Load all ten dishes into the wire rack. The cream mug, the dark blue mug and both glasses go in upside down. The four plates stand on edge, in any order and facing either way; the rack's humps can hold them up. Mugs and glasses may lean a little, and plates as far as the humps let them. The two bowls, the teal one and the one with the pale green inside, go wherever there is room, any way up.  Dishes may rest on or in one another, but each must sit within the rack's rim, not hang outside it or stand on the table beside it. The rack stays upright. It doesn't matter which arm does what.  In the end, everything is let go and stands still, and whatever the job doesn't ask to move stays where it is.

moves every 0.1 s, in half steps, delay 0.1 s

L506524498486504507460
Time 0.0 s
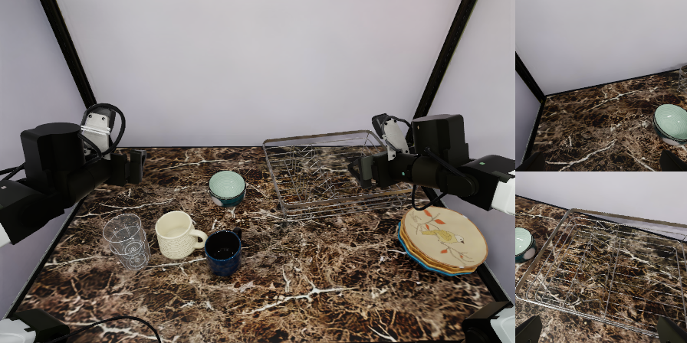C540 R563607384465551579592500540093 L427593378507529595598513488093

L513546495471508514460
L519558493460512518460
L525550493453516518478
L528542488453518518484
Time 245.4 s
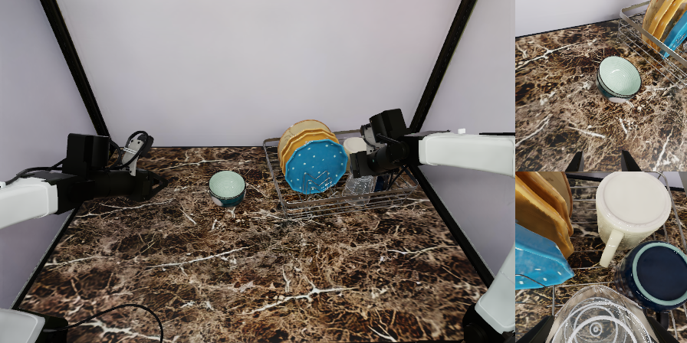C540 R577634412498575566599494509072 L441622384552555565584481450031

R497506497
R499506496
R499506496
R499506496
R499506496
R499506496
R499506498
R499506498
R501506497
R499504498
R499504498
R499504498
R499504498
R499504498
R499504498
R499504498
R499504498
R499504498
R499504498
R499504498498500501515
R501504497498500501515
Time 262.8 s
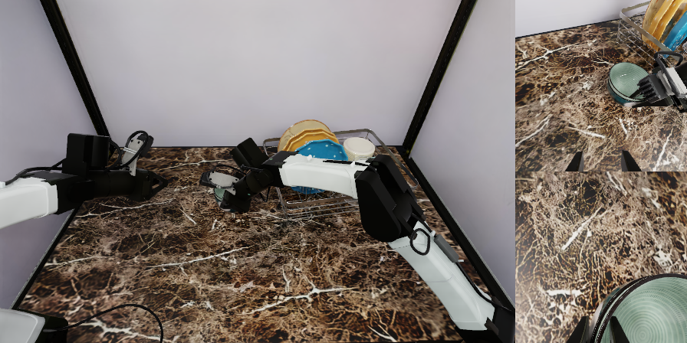C540 R474654393439576521516486598017 L441622384552555565584481450031

R475342536533510529490
R475342536533510529490
R475342536533510529490
R474344535533508529490
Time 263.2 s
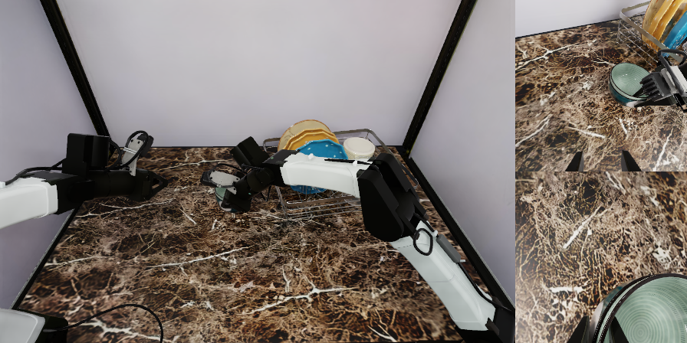C540 R475653393440577522518486597017 L441622384552555565584481450031

R473348533531504529490
R489326512531510529490
R493356509526508525490
R517362483518516521490
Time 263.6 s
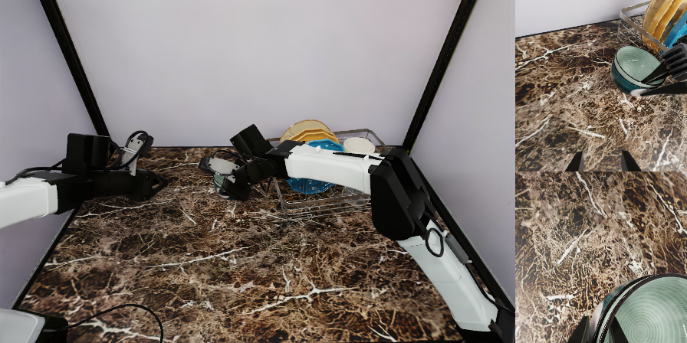C540 R474639395436571531522479595017 L441622384552555565584481450031

R532372470513522519490
R565394460505534513490
R584396462503540514490
R589410482503542514490
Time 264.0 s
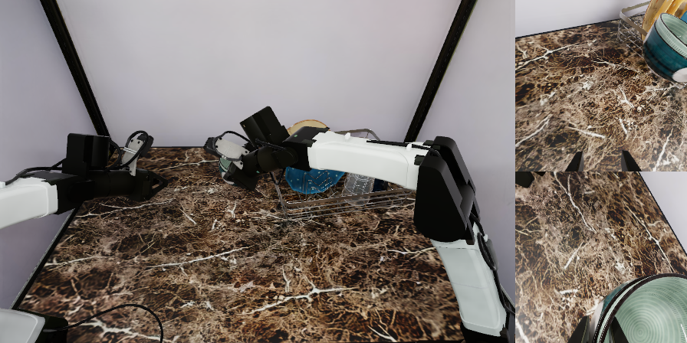C540 R481620388436565540533476591017 L441622384552555565584481450031

R590430502502542512490
R586452516501542510490
R558486520499532504490
R564508526498532501490
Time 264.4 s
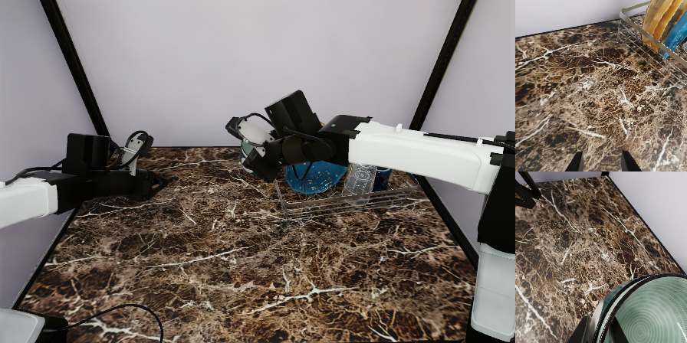C540 R494606383440561552549478584017 L441622384552555565584481450031

R573512538497534499490
R589514543497538499490
R598508557500542500490
R600506562503542501490
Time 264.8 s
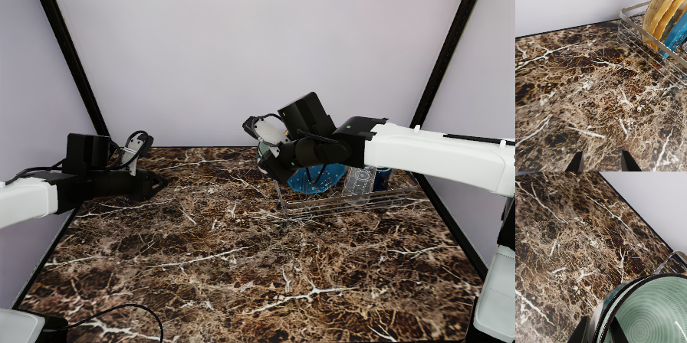C540 R504607385447563557560480577017 L441622384552555565584481450031

R598514563504542499490
R569518552504532499490
R562524557504530499490
R560526562504530499490
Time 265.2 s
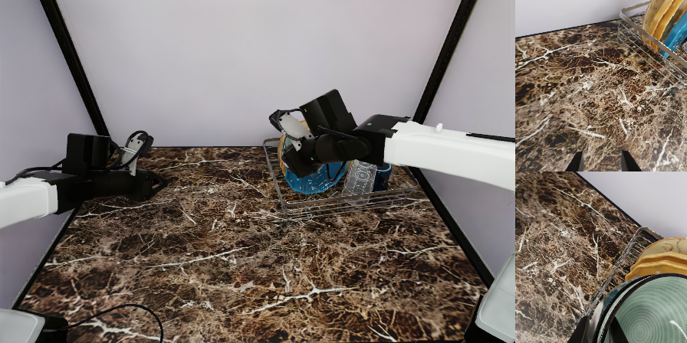C540 R517608390458563565572480566017 L441622384552555565584481450031

R566528566506530498490
R562522563506528500490
R553524555508524497490
R539522546506520498490
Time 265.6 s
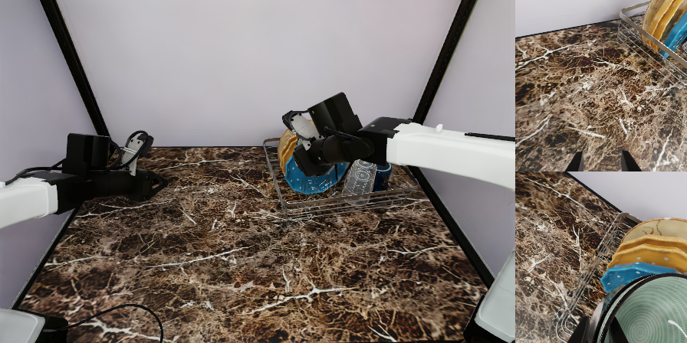C540 R526612396466565568579480558017 L441622384552555565584481449031

R531522540506516498490
R528522539506514498490
R530526538506514498490
R530526536505514496490
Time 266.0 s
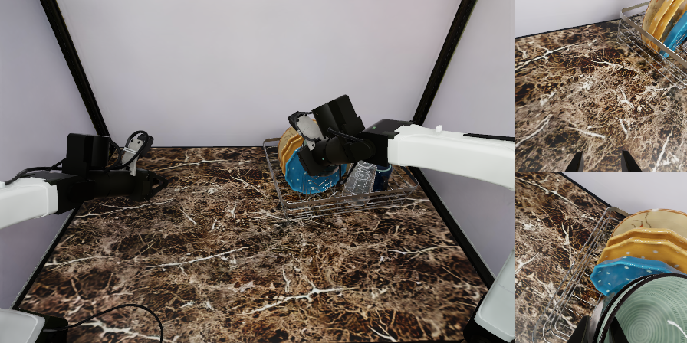C540 R529614398469564570581479555017 L441622384552555565584481449031

R527524535505512496490
R523522534505512496490
R523524534503512497490
R522524533503510497490
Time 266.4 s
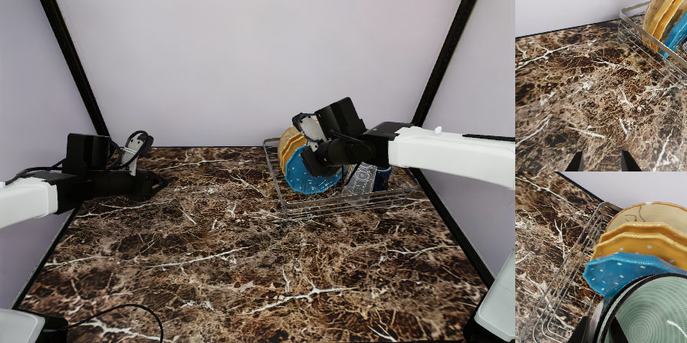C540 R532615400471565571582479552017 L441622384552555565584481449031

R519524529503510497490
R516524528503508497490
R513522525503508497490
R510520524503508497490
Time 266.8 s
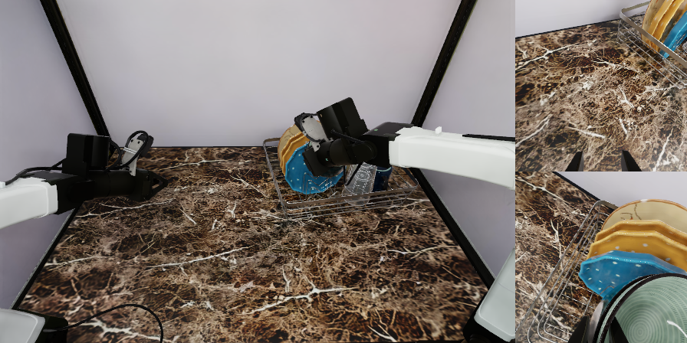C540 R533616401472564571583479551017 L441622384552555565584481449031

R510520524503508497490
R510520524503508497490
R510520524502506495490
R509522518501506496490
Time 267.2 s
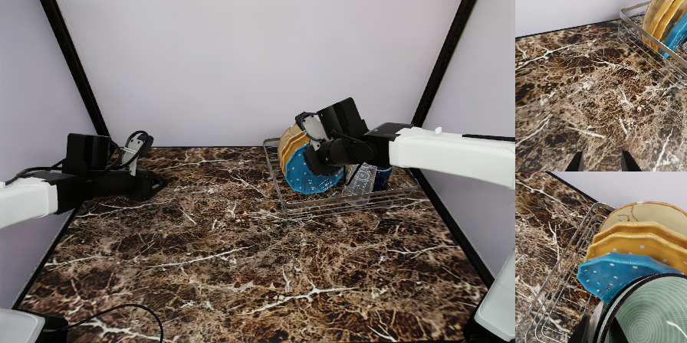C540 R533616401473563572584479550017 L441622384552555565584481449031

R502524512
R497522503
R497514499
R497504497
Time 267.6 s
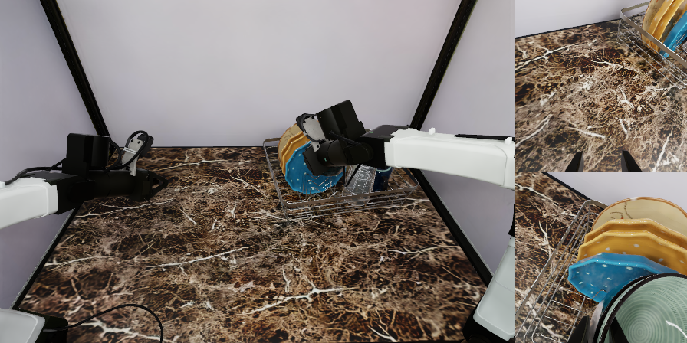C540 R535618404476563574585477547017 L441622384552555565584481449031

R499498496
R499498496
R499498496
R499498496
R499498496
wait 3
R501516496493498498490
R499534492485498499490
R500552494480498497490
R497566497475496496490
R497560499478496497490
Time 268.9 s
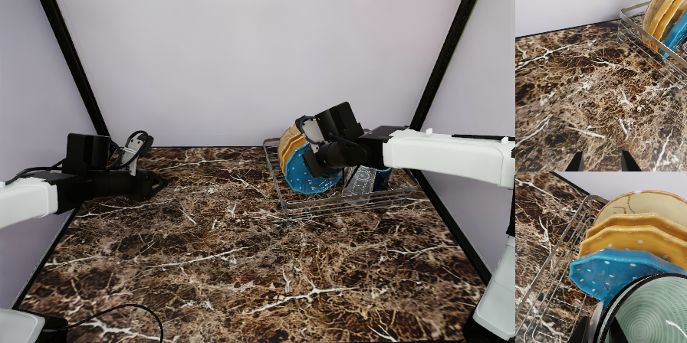C540 R535621404477566572585478548017 L441622384552555565584481449031

R499550503482498498490
R499532504487500500490
R498516505492500503490
R496518508492500503490
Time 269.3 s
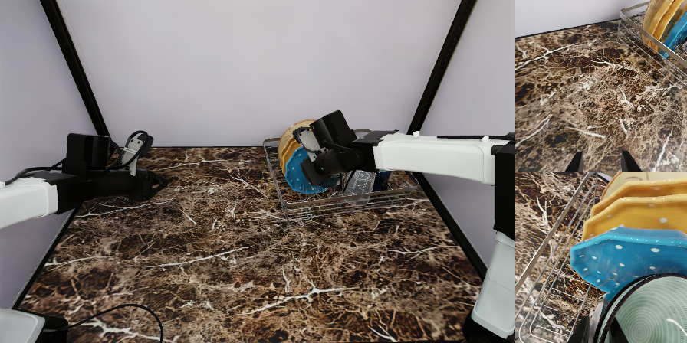C540 R535628403478571567584479550017 L441622384552555565584481449031

R495520510494498502490
R495520510
R497520510
R496518508
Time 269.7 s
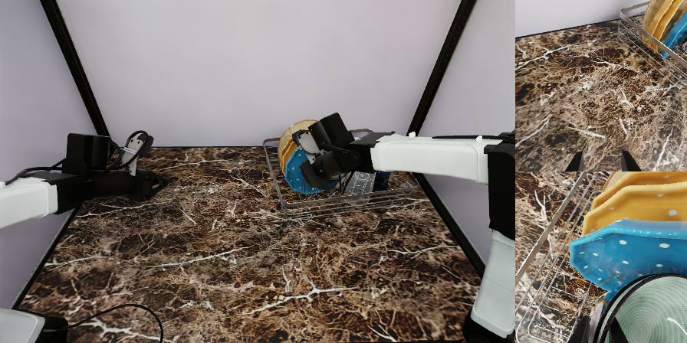C540 R535631404479573565584479551017 L441622384552555565584481449031

R496520508497500503490
R499526504
R501526504494500502490
R501524502494500500490
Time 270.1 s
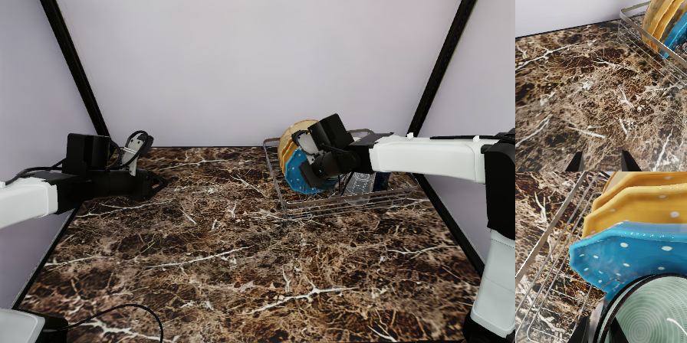C540 R534632404478572566584480550017 L441622384552555565584481449031

R501518502
R499516503
R499514503
R499514503
R501514502
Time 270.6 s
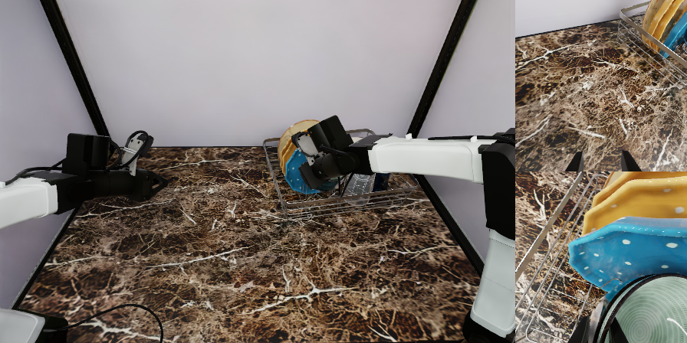C540 R535633404478573565584480550017 L441622384552555565584481449031

R503512501
R502512499
R501512497
R502510495
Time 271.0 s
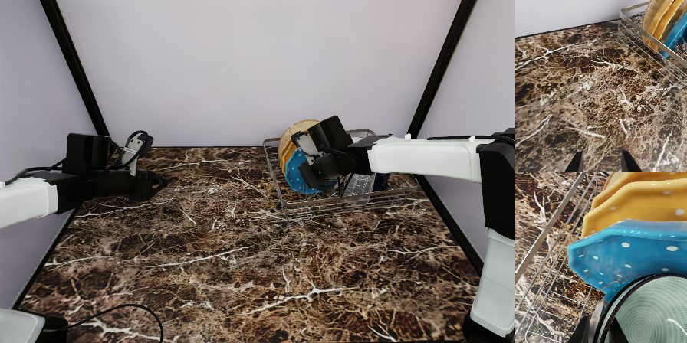C540 R534633405478572566584480550017 L441622384552555565584481449031

R502510495
R502510495
R502510495
R502510495
R502510495
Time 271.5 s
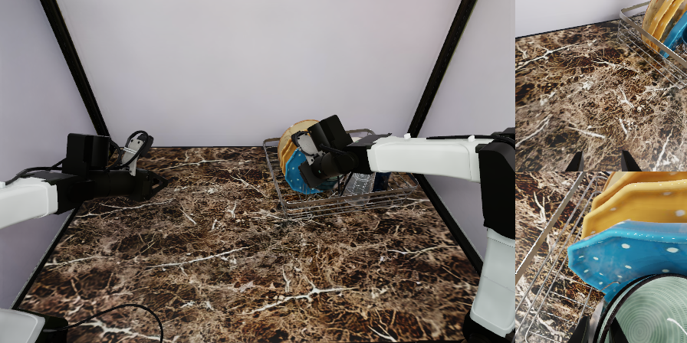C540 R534633405478572565584481550017 L441622384552555565584481449031

R502510495
R502510495497498499526
R502510495497498499526
R502510495497500499524
R502504495
